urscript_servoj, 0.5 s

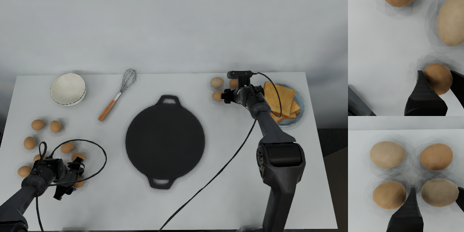R joints 1 127 -90 -2 31 4, 522 -288 23, 42 -1 -91, -1 -100 1, 64. L joints 2 88 -32 0 37 -63, 205 306 24, -1 0 -100, 90 -43 -1, 41. Camera 67 -48 985, 36 1 -93, -2 -100 -1
servoj([0.0214, 2.2210, -1.5757, -0.0398, 0.5449, 0.0616]) # right
rq_move(92) # right
servoj([0.0408, 1.5430, -0.5574, -0.0064, 0.6501, -1.1030]) # left
rq_move(151) # left

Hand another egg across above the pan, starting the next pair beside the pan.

servoj([0.0252, 2.1641, -1.6009, -0.0253, 0.6359, 0.0673]) # right
rq_move(95) # right
servoj([0.0416, 1.4397, -0.6073, -0.0169, 0.7835, -1.0885]) # left
rq_move(163) # left
